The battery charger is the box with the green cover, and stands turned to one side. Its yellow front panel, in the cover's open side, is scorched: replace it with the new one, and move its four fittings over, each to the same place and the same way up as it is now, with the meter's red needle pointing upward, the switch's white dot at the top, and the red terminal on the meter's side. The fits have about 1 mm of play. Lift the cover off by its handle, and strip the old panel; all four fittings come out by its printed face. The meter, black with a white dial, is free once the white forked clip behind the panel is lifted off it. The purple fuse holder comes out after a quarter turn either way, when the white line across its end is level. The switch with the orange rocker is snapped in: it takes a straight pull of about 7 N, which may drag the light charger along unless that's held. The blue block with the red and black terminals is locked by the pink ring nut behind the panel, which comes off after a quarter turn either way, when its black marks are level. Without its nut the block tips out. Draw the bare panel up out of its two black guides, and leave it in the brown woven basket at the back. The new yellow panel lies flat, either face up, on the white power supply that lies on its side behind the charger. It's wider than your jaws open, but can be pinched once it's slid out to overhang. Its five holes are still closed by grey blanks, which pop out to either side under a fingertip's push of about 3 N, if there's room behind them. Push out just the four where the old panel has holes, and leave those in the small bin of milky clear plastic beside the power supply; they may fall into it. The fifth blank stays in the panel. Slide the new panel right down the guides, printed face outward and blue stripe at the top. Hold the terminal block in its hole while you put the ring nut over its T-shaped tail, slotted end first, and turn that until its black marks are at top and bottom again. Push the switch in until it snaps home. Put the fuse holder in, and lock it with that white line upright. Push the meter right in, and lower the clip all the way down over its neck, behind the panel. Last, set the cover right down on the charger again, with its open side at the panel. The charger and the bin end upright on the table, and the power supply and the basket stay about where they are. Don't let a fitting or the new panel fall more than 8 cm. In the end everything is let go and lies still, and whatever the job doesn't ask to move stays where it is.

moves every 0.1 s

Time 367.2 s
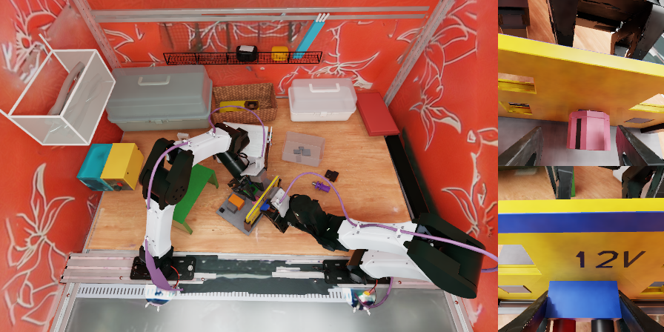C560 R510695322428549549557501582044 L506692331560557444448475418050

R501502499 L486507502504502509500
R502502500 L486509502503502509500
R502502500 L486509502503502509500
R502502500 L485509502503502509500
R501502499 L485509502503502509500
R501502499 L486509502503502509500
R501502499 L486509501503502509500
R502502499 L486509502503502509500
R502502500 L485509502503502509500
R501502499 L486510500501503509500
R501501499 L486512497499504509500
R501502499 L486514495496504510500
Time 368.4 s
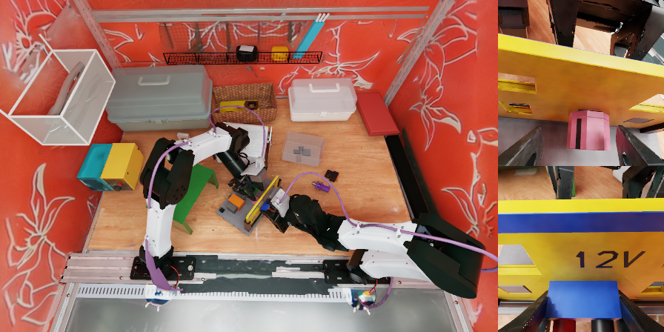C560 R510695322428549549557501582044 L505692331559557443448473419050

R502502500 L487515493495504510500
R502502500 L489515493495504509500
R501502499 L490514493495504508500
R501502499 L491510494497504506500
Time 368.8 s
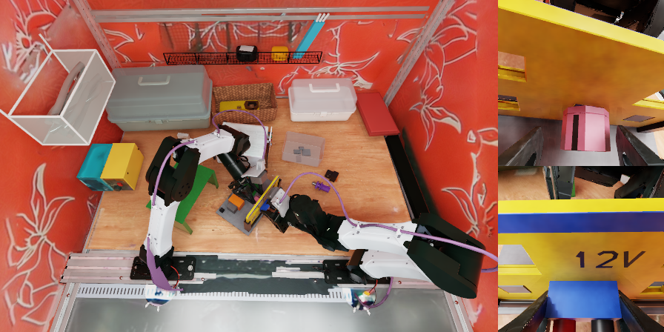C560 R510695322428549549557501582044 L505696329557555439448466422050

R501502499 L491507496499504506500
R501502500 L491504497500503505500
R501501500 L491503497501503505500
R501502499 L490503498501503506500
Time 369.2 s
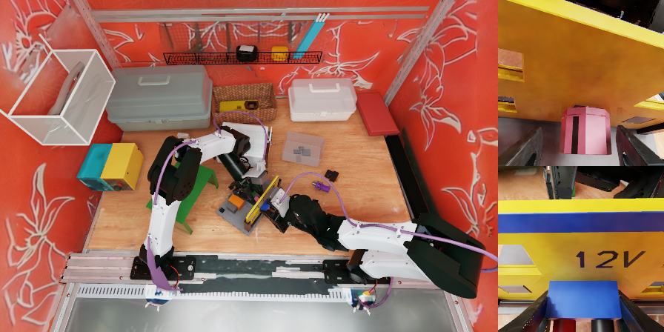C560 R510695322428549549557501582044 L505696329557554438448465422050

R501501499 L490504498501503506500
R501502499 L490504498501503506500
R502502500 L490504498501503506500
R501501500 L490504498501503506500
R501501499 L490504498501503506500
R501501499 L490504498501503505500
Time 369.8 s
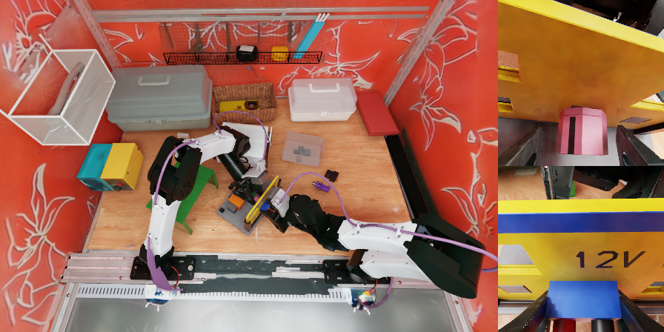C560 R510695322428549549557501582044 L505696329556554437448464423050

R501502499 L491505499502503505500
R501502500 L493505500502503504500
R501501500 L494505501502502504500
R501502499 L494505501502502504500
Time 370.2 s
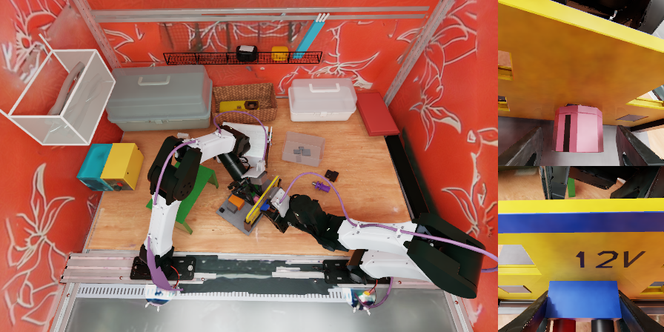C560 R510695322428549549557501582044 L504696328555555437447464423050

R501501499 L494506501502502504500
R501502499 L494506501502502504500
R502502500 L494505501502502503500
R501501500 L495505501502502503500
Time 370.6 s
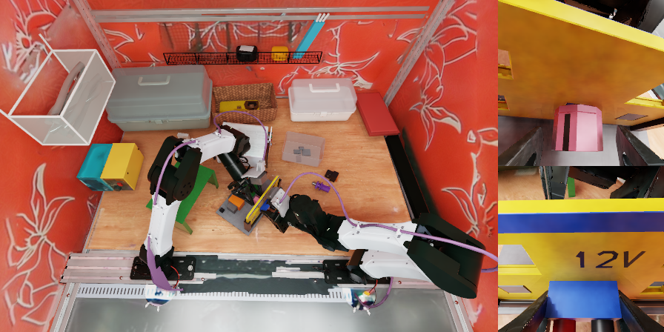C560 R510695322428549549557501582044 L504696328554555437447464423050

R501502500 L495505501502501503500
R501501499 L495506501502501503500
R501501499 L495506501502501503500
R501501499 L495506501502501503500
R501502500 L490511499502502506460
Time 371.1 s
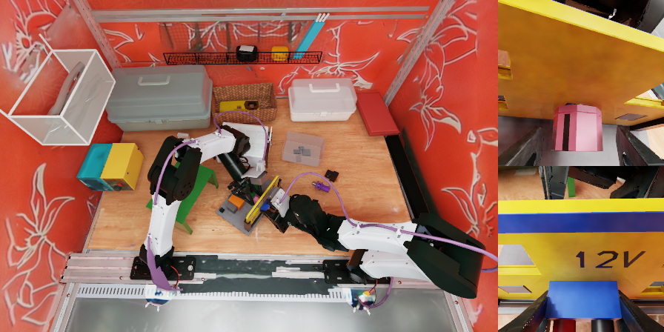C560 R510695322428549549557501582044 L504696328554555437447464423043

R501501500 L486517498502503509460
R501502499 L487516498502502508464
R501502499 L487516498501502508467
L487516498501502508467
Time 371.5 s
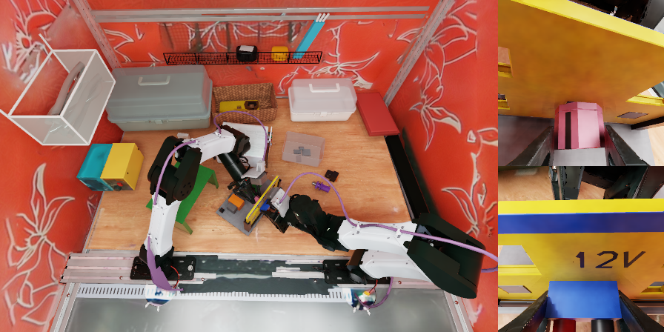C560 R510695322428549549557501582044 L504696328554555437447464423034

R502502500 L487515498501502508467
R502501500 L492511497508501501490
L496506497516499494490
R501501499 L496506497523499489490
L497507499527500487490
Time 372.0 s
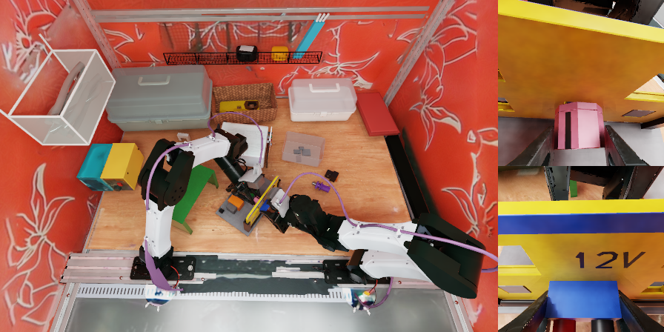C560 R510695322428549549556502583044 L504696328560558445445480419034

R502502500 L497507501527500486490
R502502500 L497507502527500486490
R502502500 L497507502527500485490
R502502500 L497507502526500485490
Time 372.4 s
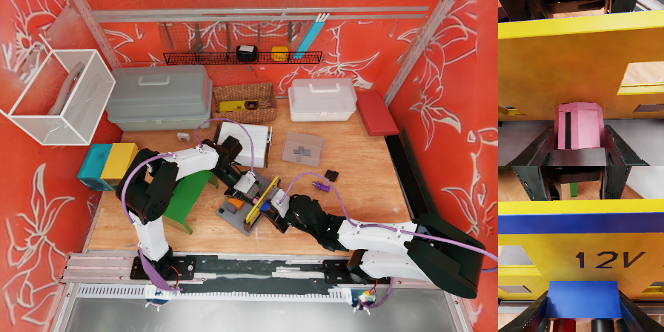C560 R510695322428549549556502583044 L504696328570559460444511418034

R502502500 L498506502525500485490
R501501500 L498506503524499485490
R502501500 L498506503518499490490
R502502500 L498506503511499495490
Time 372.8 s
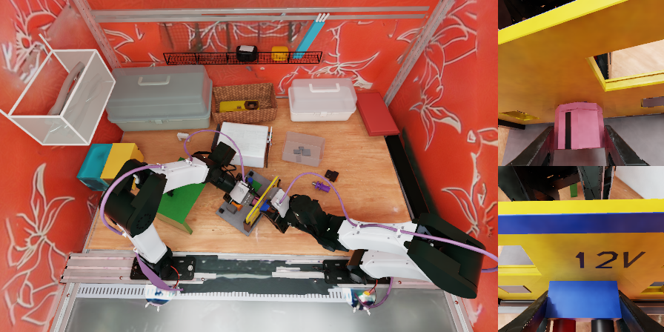C560 R510695322428549549556502583044 L504695328578555472447535422034

R502502500 L499505503505499498490
R501501500 L500504503502500500490
R502502500 L500504503
R501502500 L500504503
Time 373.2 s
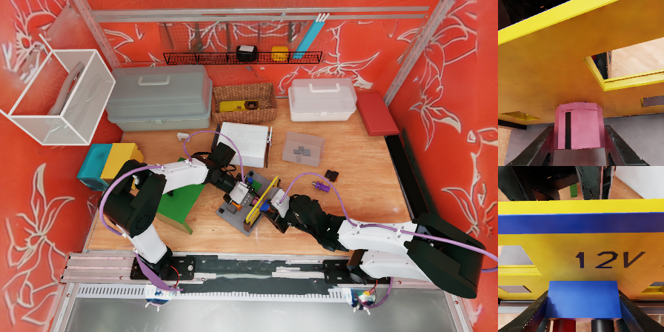C560 R510695322428549549556502583044 L504695328579555472447536423034

R502502500 L500504503
R502501500 L500504503
R501501500 L500504502
R501502500 L500504503
R501501500 L500504502
L500504502
R502501500 L500504502
R501501500 L500504502
R502502500 L500504502
R501501500 L500504502
L500504502
R501502500500501499527 L500504502
R501501500500501499527 L500504502
